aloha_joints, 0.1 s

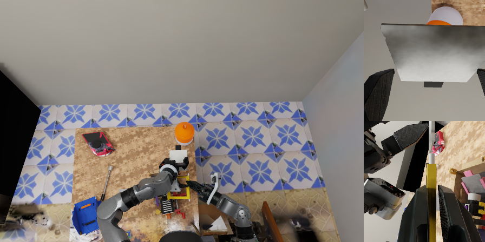R joints -14 -23 -6 -15 100 57 -10, 283 -37 178, 56 81 -18, 25 -37 -89, 8. L joints -75 45 -59 -8 56 -12 -58, 370 7 193, 69 -32 -65, 9 93 -36, 74. Camera 73 13 1146, 44 -3 -90, -3 -100 2
[-1.303, 0.781, -1.036, -0.136, 0.982, -0.218, -1.017, 0.90, -0.243, -0.404, -0.106, -0.260, 1.752, 1.002, -0.177, 0.10]

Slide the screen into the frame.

[-1.294, 0.784, -1.033, -0.160, 0.986, -0.205, -1.032, 0.41, -0.243, -0.404, -0.106, -0.260, 1.753, 1.002, -0.177, 0.00]
